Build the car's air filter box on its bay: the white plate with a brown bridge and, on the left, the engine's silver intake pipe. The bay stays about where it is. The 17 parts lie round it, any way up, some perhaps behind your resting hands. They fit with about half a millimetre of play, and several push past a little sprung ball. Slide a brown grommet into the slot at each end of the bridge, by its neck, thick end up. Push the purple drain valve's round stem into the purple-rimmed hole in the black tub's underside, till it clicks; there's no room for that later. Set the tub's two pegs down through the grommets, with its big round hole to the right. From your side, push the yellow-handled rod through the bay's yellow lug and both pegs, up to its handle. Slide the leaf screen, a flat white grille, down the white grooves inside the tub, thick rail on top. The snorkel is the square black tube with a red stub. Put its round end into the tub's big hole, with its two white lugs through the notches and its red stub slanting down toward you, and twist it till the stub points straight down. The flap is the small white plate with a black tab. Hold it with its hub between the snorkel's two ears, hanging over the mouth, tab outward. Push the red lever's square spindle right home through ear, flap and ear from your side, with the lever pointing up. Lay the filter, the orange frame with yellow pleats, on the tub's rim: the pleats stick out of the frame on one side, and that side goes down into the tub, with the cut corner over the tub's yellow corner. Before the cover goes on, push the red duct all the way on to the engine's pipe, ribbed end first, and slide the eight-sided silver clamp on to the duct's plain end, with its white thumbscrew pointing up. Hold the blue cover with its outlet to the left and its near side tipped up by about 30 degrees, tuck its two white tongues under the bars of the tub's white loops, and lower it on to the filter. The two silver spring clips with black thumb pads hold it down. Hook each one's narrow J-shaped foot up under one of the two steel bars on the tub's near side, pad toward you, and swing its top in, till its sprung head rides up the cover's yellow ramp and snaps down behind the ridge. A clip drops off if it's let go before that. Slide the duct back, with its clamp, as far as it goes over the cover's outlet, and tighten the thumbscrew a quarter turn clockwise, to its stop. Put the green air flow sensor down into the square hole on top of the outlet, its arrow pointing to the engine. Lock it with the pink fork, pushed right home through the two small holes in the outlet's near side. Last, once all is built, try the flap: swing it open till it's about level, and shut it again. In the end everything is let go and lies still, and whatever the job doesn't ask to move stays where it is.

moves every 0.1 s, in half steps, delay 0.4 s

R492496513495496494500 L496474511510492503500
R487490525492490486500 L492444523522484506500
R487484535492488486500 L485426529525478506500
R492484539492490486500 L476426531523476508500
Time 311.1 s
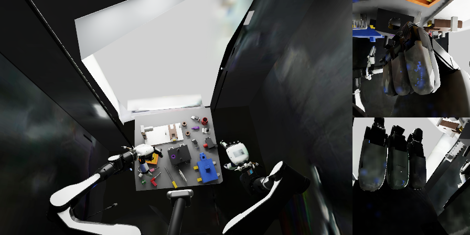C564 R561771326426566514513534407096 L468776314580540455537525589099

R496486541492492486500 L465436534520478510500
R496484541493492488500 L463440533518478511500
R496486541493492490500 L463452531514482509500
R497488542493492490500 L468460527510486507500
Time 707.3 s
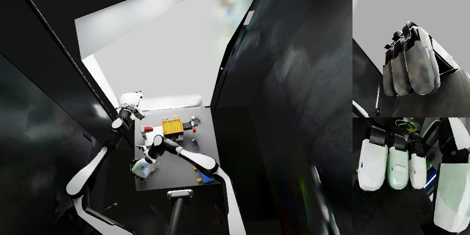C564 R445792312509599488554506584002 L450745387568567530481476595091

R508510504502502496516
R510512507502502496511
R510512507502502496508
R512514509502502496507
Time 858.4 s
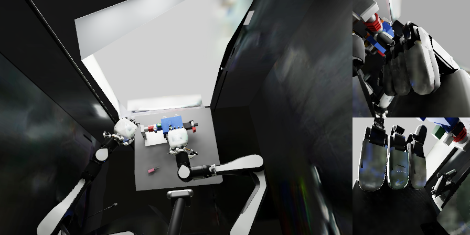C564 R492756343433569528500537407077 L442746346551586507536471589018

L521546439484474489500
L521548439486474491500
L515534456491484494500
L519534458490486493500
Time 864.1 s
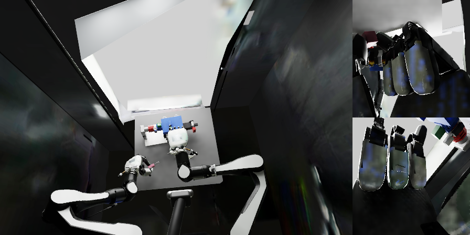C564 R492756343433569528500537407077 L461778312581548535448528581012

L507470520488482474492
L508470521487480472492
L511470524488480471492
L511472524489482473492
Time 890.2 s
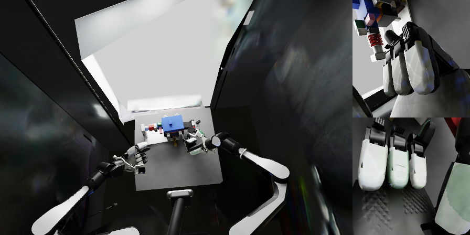C564 R515773358505556583543424548033 L459750331545496589509600500052

R500504497
hold
hold
hold
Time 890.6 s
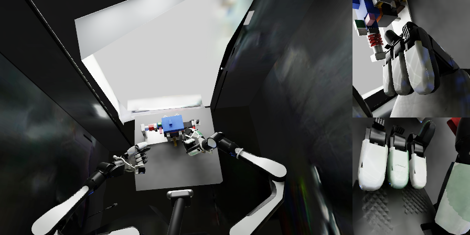C564 R514775358508554584537420548033 L459750331545496589509600500052

R510494510501502502500
R516486521500502503500
R518484524498502504500
R522484526
R521486524501502504500
R520486523
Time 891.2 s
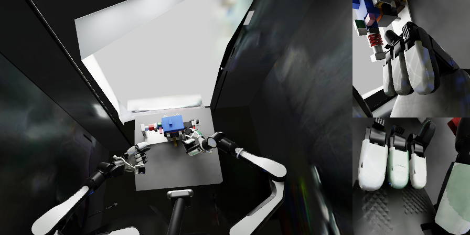C564 R514774358506555583537421549033 L459750331545496589509600500052

R516486515497504512500
R510486510496502521500
R510486507497504525500
R515486506497504525500
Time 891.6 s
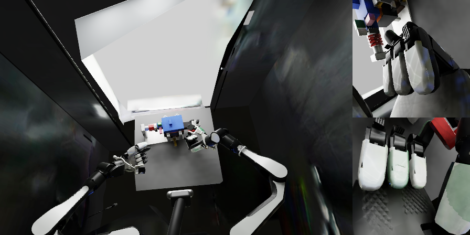C564 R517772362505555583539422549033 L459750331545496589509600500052

R518484507495504526500
R520486507495506526500
R522488506495506526500
R523488508495504526500
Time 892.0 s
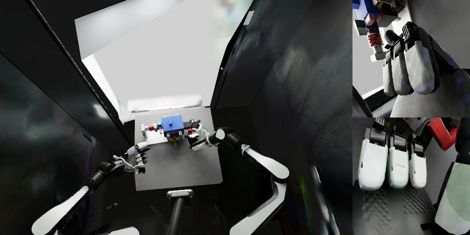C564 R517768363495557582551431552032 L459750331545496589509600500052

R520492507494502525500
R518494507492502523500
R516498505494502519500
R514500505496502515500
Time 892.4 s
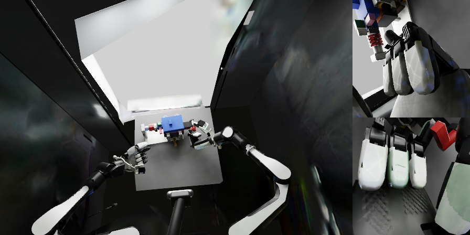C564 R519766363485558580562442553032 L459750331545496589509600500052

R507502502498504501500
R500502503500504487500
R496500501504500489500
R496496501
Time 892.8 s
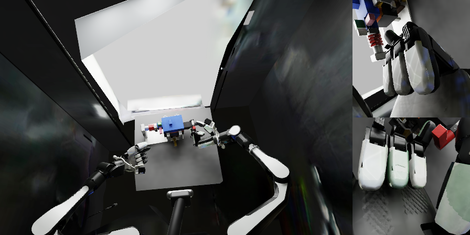C564 R522764364475557578571455555032 L459750331545496589509600500052

hold
hold
hold
hold
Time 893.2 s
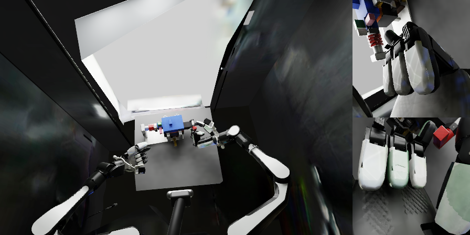C564 R522765364479558579569452554032 L459750331545496589509600500052

R503482488500500500530
R508464477500500500530
R516452468501500502522
R523450468503500500514
R535446461502500499510
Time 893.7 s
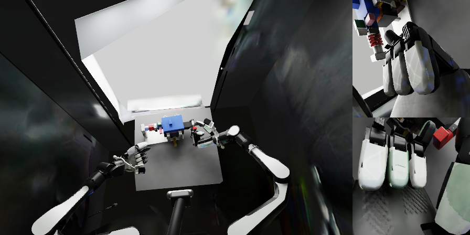C564 R522764363480558579569451554036 L459750331545496589509600500052

R543440457500500500507
R551436454500502500506
R553434455502502499505
R535458473503502500505
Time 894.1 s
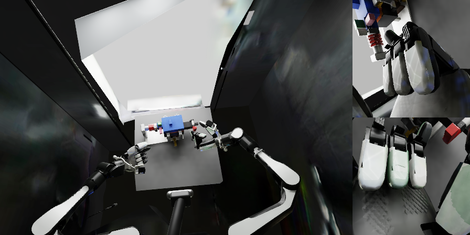C564 R524755357479558579568451554053 L459750331545496589509600500052

R518482491503502500505
R504500499500500500505
hold
hold
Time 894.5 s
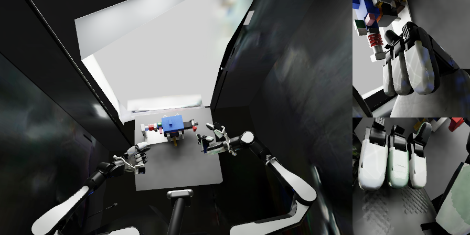C564 R531746349479558579569451554054 L459750331545496589509600500052

hold
hold
hold
hold
